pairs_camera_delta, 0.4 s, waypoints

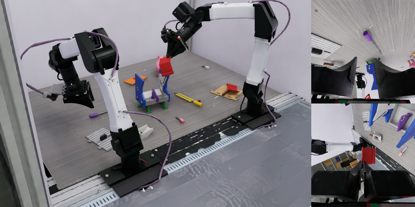R 52 -193 1317, -72 69 -9, 47 58 67, 3. L -264 -3 1323, 17 76 63, -13 -62 78, 41. Camera 745, 0 -86 -50

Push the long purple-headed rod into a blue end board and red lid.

R: position x=+0 y=+0 z=+0 grip=-3 | L: position x=-21 y=+12 z=+15 rotation rx=-5.9 ry=-22.4 rz=-18.5 grip=-1
